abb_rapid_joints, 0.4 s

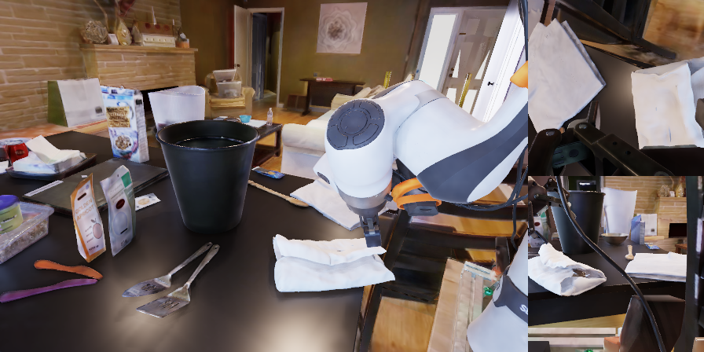R joints -6 -18 19 -171 -53 132 27, 283 -77 151, 3 -68 -73, -50 63 -60, 89. Camera 161 495 481, 53 -74 -41, -80 -60 3
MoveAbsJ [-6.4,-17.8,19.5,-170.6,-52.9,131.6,26.5], vmax, fine, tool0;
g_MoveTo 88.6;

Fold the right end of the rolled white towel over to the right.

MoveAbsJ [-8.6,-7.7,24.7,-170.5,-66.1,128.9,43.4], vmax, fine, tool0;
